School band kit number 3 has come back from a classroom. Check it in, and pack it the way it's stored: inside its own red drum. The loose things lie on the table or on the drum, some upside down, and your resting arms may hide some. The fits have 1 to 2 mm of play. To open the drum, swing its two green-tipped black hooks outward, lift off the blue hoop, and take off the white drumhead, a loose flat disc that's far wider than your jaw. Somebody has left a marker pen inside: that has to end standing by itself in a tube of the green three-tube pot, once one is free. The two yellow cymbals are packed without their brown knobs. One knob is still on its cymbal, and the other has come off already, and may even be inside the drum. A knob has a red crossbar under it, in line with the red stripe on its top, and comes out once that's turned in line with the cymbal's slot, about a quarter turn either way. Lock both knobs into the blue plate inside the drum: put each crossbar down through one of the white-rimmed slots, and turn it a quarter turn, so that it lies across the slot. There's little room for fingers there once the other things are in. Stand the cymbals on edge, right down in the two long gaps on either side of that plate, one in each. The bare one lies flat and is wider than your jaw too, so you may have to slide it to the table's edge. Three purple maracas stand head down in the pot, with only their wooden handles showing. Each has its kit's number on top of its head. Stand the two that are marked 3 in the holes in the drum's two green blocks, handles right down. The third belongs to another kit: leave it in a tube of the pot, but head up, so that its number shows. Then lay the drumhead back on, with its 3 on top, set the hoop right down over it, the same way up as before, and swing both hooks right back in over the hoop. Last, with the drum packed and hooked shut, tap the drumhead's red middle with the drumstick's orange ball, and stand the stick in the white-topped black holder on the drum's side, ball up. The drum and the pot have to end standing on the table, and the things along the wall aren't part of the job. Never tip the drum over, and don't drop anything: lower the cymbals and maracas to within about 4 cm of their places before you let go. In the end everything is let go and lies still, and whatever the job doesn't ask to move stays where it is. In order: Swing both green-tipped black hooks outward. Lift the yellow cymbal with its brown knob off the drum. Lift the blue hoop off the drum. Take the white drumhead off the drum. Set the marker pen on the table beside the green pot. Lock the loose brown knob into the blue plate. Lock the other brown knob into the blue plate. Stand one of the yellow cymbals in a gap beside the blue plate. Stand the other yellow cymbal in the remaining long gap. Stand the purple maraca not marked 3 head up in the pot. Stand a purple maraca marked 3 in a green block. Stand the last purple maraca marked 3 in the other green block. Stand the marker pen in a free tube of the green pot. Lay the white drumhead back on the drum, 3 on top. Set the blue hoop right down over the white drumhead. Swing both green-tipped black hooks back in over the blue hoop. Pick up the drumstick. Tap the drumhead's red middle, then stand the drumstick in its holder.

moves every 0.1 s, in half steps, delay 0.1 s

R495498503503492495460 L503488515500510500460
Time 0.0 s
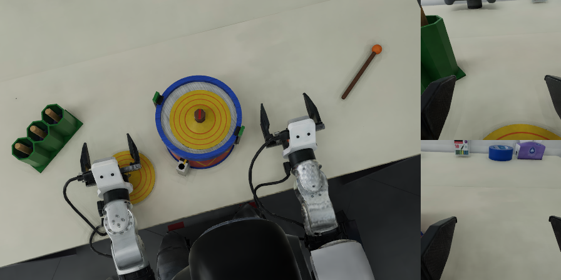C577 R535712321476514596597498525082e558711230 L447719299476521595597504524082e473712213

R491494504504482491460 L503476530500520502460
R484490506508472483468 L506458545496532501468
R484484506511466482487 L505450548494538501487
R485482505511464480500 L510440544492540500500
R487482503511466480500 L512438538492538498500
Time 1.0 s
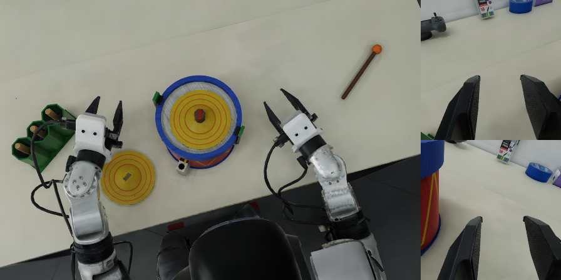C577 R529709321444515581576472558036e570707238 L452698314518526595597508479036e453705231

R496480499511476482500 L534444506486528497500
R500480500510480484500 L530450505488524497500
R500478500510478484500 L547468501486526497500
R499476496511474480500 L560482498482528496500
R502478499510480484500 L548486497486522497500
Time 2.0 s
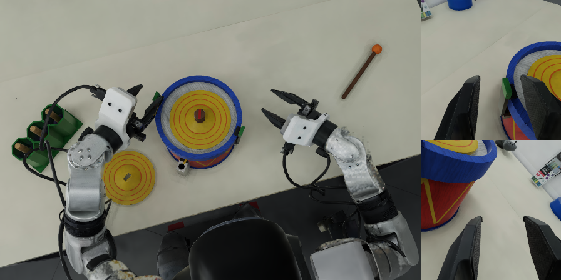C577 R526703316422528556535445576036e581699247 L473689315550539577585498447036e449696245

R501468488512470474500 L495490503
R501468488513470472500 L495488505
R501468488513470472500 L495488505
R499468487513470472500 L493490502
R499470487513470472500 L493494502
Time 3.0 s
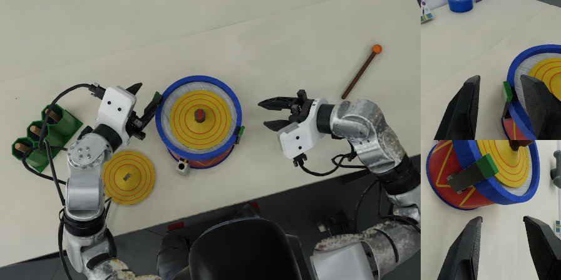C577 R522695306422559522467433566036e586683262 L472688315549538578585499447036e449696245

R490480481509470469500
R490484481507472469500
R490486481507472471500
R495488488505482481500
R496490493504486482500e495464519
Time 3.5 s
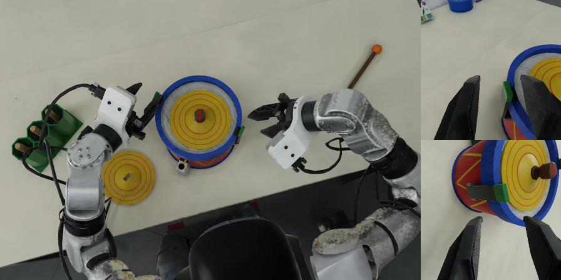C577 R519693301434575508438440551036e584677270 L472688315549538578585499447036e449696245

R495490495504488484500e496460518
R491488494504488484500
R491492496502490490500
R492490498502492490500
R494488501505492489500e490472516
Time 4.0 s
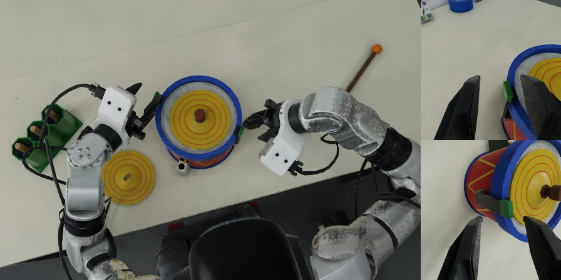C577 R517693297444583502425448541036e582671274 L472688315549538578585499447036e449696245

R493486502507492489500e490466514
R499490504504496493500
R497492503
R500486508
R499482512503504505500
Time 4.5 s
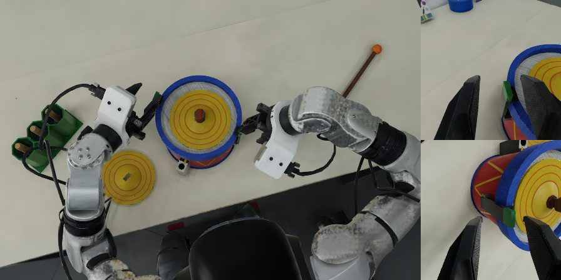C577 R516694296451587499419454535036e580668277 L472688315549538578585499447036e449696245

R497482512503504505500
R497482512503504505500
R500484510503504505500
R500490508
R501494504
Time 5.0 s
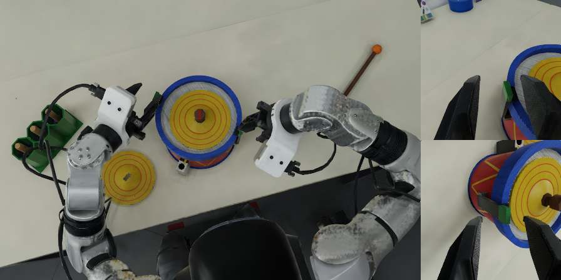C577 R516692296449586500419453535036e580667277 L472688315549538578585499447036e449696245

hold
hold
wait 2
R496510501 L502508500
R492520500 L501518502
R489530502 L503524503
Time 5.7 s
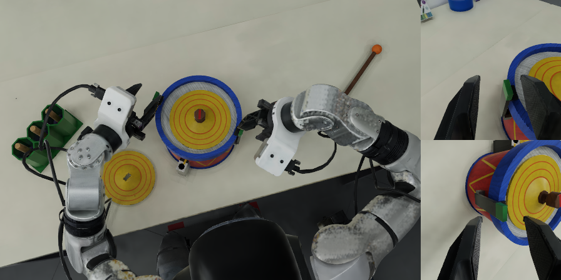C577 R515692297448585501420451536036e580667277 L472689315549538578585498447036e449696245

R493536502 L505526505
R500530498e508494494 L503518505
R507524496e513488489 L499512506
R519518488 L492506508
R523514483 L487504509
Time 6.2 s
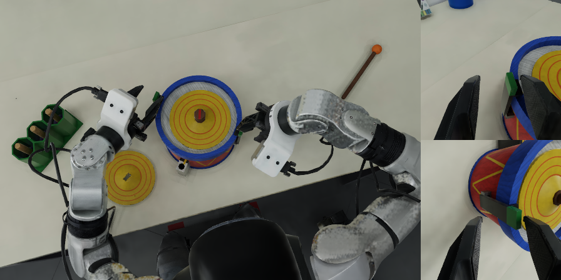C577 R516698297449586502421452537036e582667275 L472693316549538578585498447036e449698243

R534516479 L479506511
R534514479 L474504514
R532514479 L465508516
R525512481 L465508516
R516508485 L474508512
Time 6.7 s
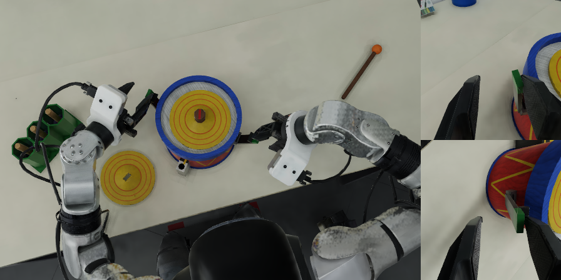C577 R523701294449586502421452538036e587664269 L467694318550538578585498447036e448696242

R509508490 L481508512
R508508492 L484506508
R508508492 L484508508
R510508494 L486506507
R505506495 L486506509
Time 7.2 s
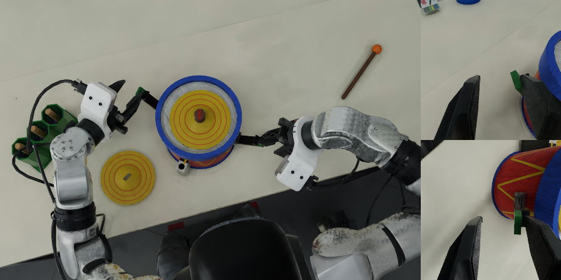C577 R525703293448585502421451537036e588662265 L463697320550538578585497447036e447696242

R505506497 L486506507
R502504499 L488506507
R504504499 L493502504
R504504499 L497500503
R502504499 L500496502
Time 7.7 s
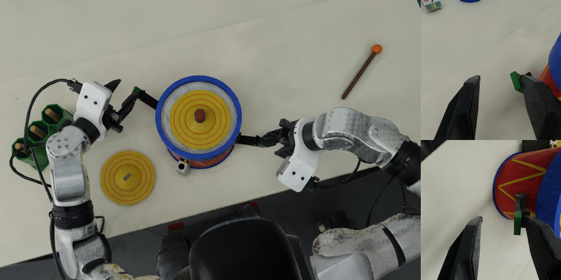C577 R526703292447585501421451537036e589662265 L460698321550538578585497447036e447695243

R502504499
R502504499
hold
hold
hold
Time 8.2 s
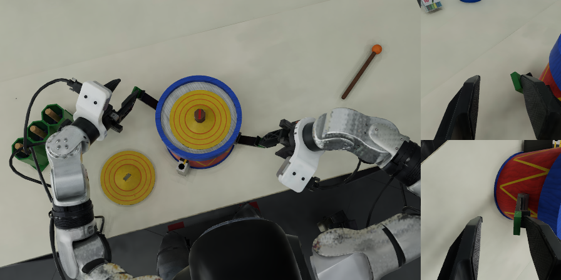C577 R526703292448585501421451536036e589661265 L460698321550538578585498447036e446695243

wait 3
R496484501 L505484497498502501500
R494468501498502500500 L512470495
R485452501489508502494 L533456483498510500500
R480446497481512504494 L554450472499516498500
R479454495474516504500 L567454463500522498500
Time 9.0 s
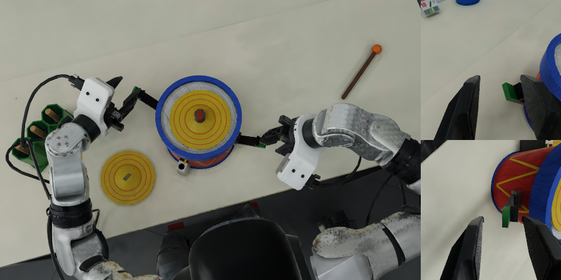C577 R525698293449586501421453539032e588661266 L463693320551540576583499444036e446693244

R481466493472518504500 L574466458500526498500
R485476494472518504500 L569476459499524498500
R485480494470518503500 L573484460499526498500
R484480496470518503500 L576494459499526498500
R484482498471516501500 L573500460499526498500
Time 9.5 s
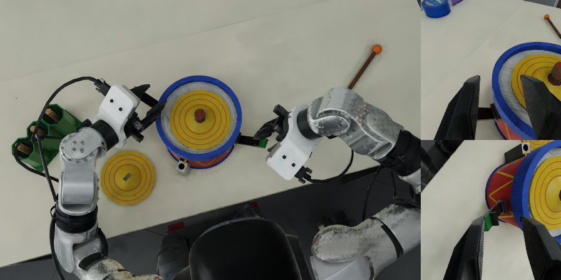C577 R521692292448585491427461556030e585662271 L477686312563539567573500431036e446692245

R488488497481512502500 L548502470499518498500
R490490500481512502500 L539508474497514497500
R490490500481512502500 L536510478497514497500
R486488499479510501500e488488514 L538510478497514497500
R488490499482510500500e491484510 L531510481496512499500
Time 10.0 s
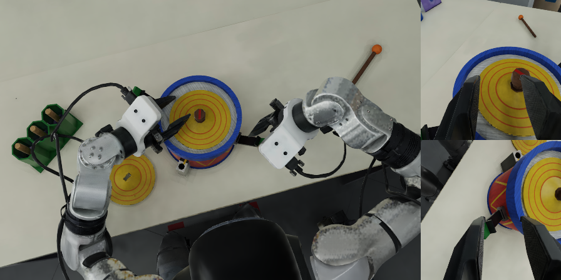C577 R519690291447583483432470567030e583662274 L487686307572538558563500422036e447694246

R490494498485508501500 L527508484498508500500
R488496497480512499500 L515508489
R484492498473516500500 L508506494
R484490500473514500500 L503506497
R490490500470518497500 L503506497
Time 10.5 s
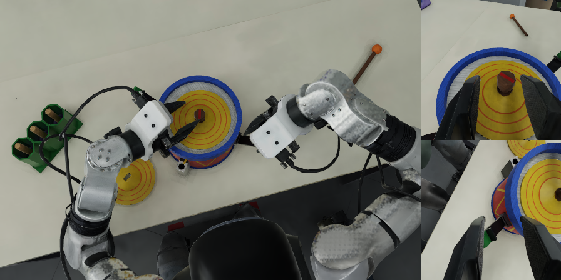C577 R517689291446581476438481576030e580660277 L491686305574539555560500420036e448694246

R490486500468520496500 L502504499
R492484498468520494500 L502504499
R497484497470516495500e487480509 L502504499
R499488498481510495500e493480504
R499494498490504500500
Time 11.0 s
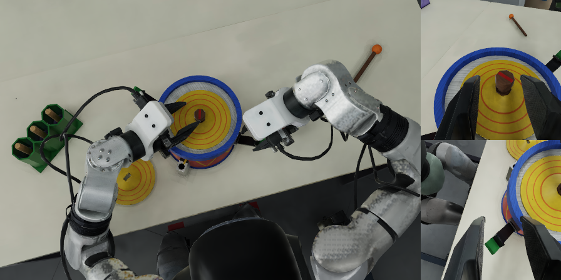C577 R516687291446578467448501586030e577659279 L491687305574539555559499420036e448695246

R497498497
R496494499
R496494499
R496494499
R496494499
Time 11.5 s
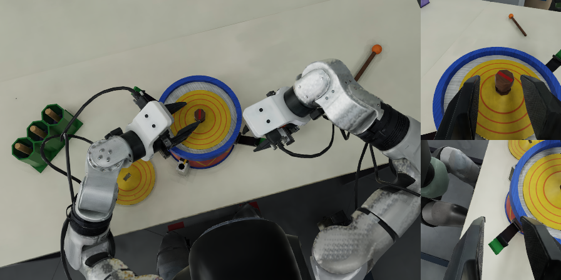C577 R516687291446577465450504586030e577658279 L491687305574539554559499420036e448695246

R496494499
R498496500
hold
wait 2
L506506501498494500500
L512514503498488500500
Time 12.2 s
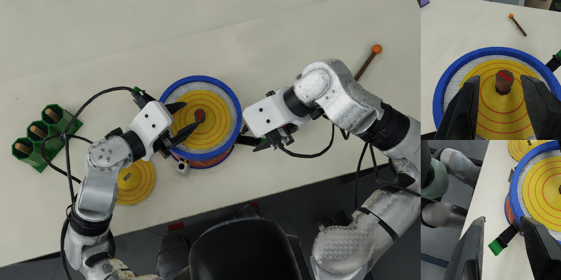C577 R516686291446576465449503586030e577658279 L491687305574539555560499420036e448695246

L518520504500486500500
L517522508502488500500
L514522512501494502500
L511520513
L506510510
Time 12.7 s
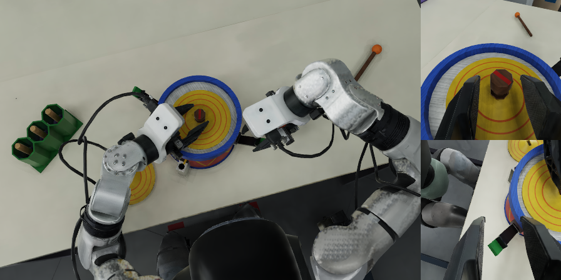C577 R515686291446576465449503586030e577658279 L495692306571539559565497424036e452699245

L503504505
hold
hold
L500498502502498500464
L500498500502498500463
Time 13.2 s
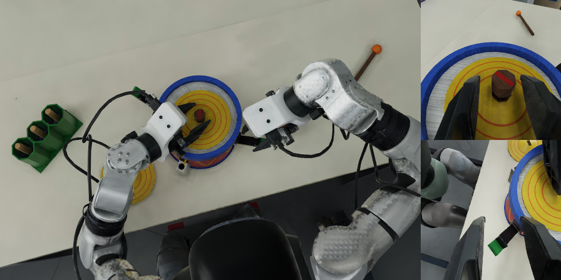C577 R516686291446576465449503586030e577658279 L495693307570539559565497424029e453699245

L500500500502500500478
L500500500502500500481
L500500500500500500481
L500500500500500500481
L500492500
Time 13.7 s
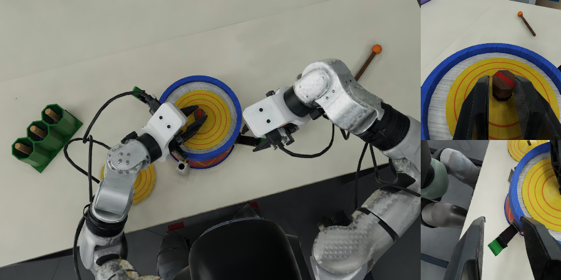C577 R516686291446576465449503586030e577658279 L495693307570539560566498425019e453699246

L500482500
L500470500
L500460498
L502458499
L500460498
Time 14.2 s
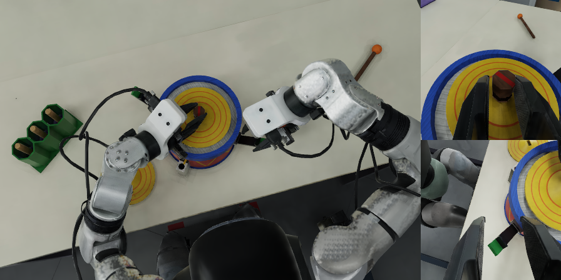C577 R516686291446576465449503586030e577658279 L495688307569539560566499425019e453697248

L500474500
L500486500
L500494500
L502494500
L502492500
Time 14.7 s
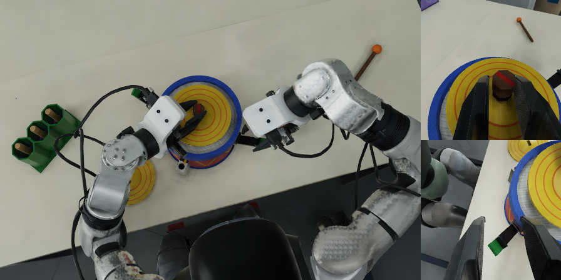C577 R516686291446576465449503586030e577658279 L495685307569540560566498425019e453695251

L502492500
L500494500
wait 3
R482510498 L474492498500498500490
R466518496 L445484497498494500490
R456526496 L423484496496492499490
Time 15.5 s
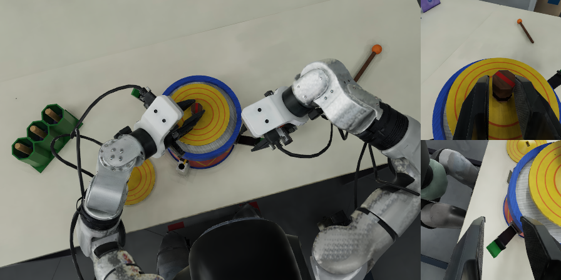C577 R514687291445576465449503586030e576658280 L493683307569539561567499426019e452694251

R460526496 L417488494495490497490
R464524497 L419490495495490497490
R467522498 L421496493495490495490
R469522499 L420504491497490497490
R469520499 L416510490497490497490
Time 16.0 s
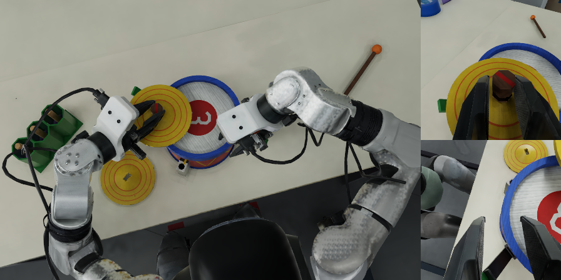C577 R505691289445575464449504586030e571661284 L476682305565541564572495431019e443690244

R481514502 L416516490498490500490
R493508504 L416524488498488500490
R501504504 L419528487498486500490
R501502504 L422532483500486500490
L423538479502486500490
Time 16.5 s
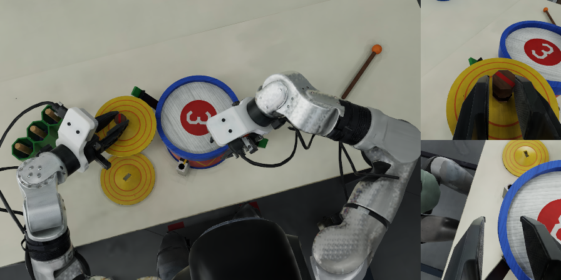C577 R502693289445576464449504586030e569662286 L459687302561542567576492436019e439690233

L425542478501486502490
L428542476501486504490
L430546473501486504490
L433548470501486504490
L436550466503486503490
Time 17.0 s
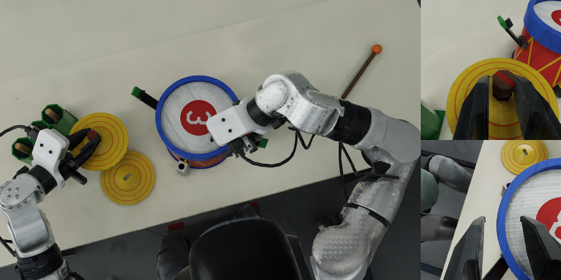C577 R502694289446576465449503586030e569662286 L445698297554543572582491444019e440693224

L439550463503486503490
L442552459503486505490
L443548453503484505490
L445546446503484505490
L448544444503484505490
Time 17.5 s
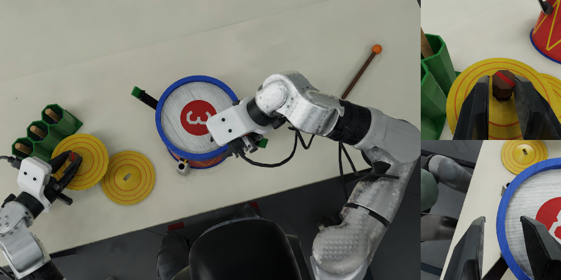C577 R502694289446576465449503586030e568662286 L433709288546542578588493453019e443696216

L449536438503484505490
L452530433505484505490
L455524432505484505490
L459524432505484505490
L463528431505486505490
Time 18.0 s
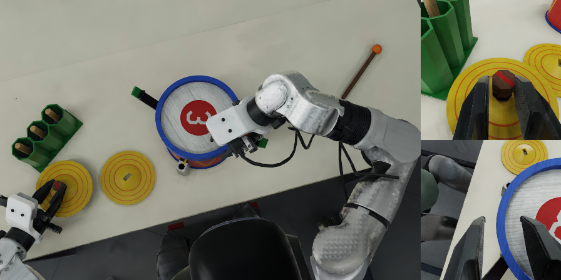C577 R502694289446576465449503586030e568662286 L424717275536539585593496463019e447698209

L474520453503490503490
L485522470500494502490e499492487
L490528481e496494493
L495530485
L497526489
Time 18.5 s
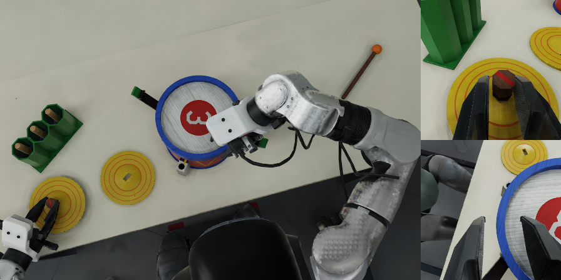C577 R502694289446576465449503586030e568662286 L420722268531538587595498468019e448698206

L500516490
L500512490
L500508490
L498508489
L500506492498500501515
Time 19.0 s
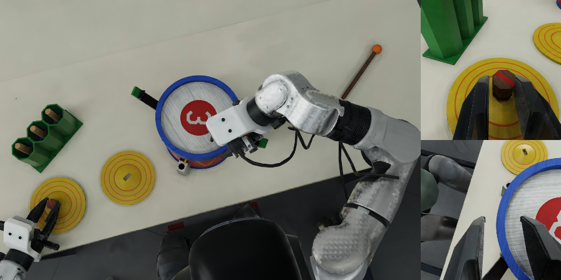C577 R502694289446576465449503586030e568662286 L420724268530537588595498468019e448699207

L500506490498500501515
L500504492498500501513
L499504494
hold
hold
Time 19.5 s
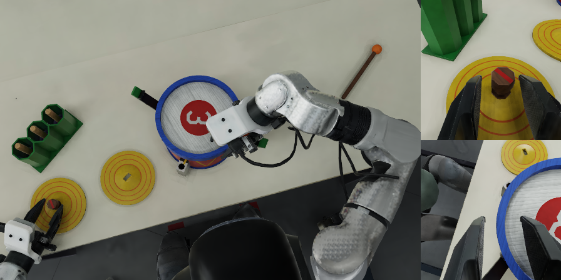C577 R502694289446576465449503586030e568662286 L420725267530538588595498468033e449699207

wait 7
L500486500
L500474500
L499466504
L497472505
L497476503
L498478501
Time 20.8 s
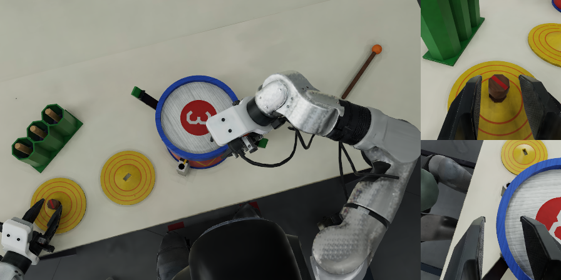C577 R502694289446576465449503586030e568662286 L421721266531540586594498467033e448697205

L495474503e493484488
L495474503e491482487
L499476504
L501482504
L499486504
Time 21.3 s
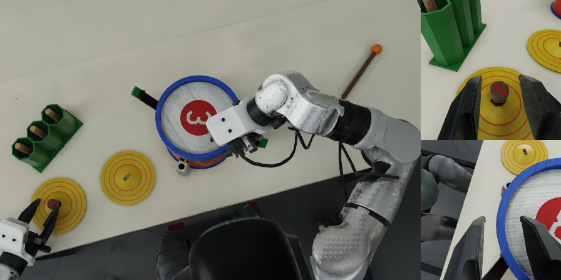C577 R502694289446576465449503586030e568662286 L420717266530540587595499467033e447694202

L498490501
L498494501
L496494501
L496494501
L496494501
L496494501
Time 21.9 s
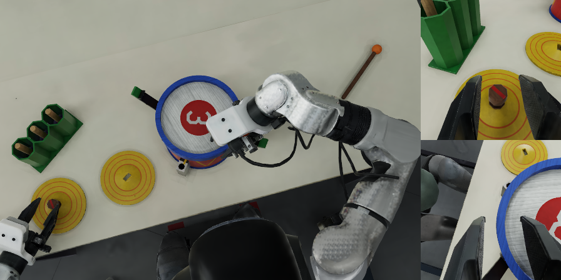C577 R502694289446576465449503586030e568662286 L421716267531539587594498467033e447694202

L498496501
hold
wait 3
R498508500
R498516500
R498524500
